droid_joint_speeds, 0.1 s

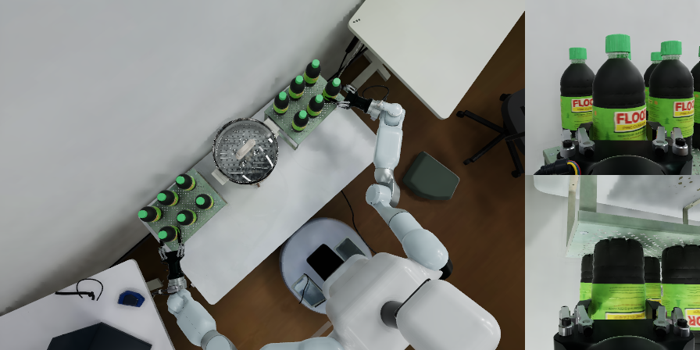R joints -25 71 86 52 150 -1 74, 668 -513 228, 92 35 -19, -35 94 0, 65. L joints -4 -36 90 -43 -120 -44 52, 671 430 230, 85 -53 -1, -53 -85 -1, 65. Camera 461 86 1594, 9 -8 -99, -67 -74 0

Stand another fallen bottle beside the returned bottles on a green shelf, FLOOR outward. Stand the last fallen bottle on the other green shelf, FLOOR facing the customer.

[-0.01, 0.00, 0.00, 0.00, 0.00, 0.00, 0.00, 0.72, 0.00, 0.01, 0.00, -0.01, 0.01, 0.00, 0.01, 0.73]
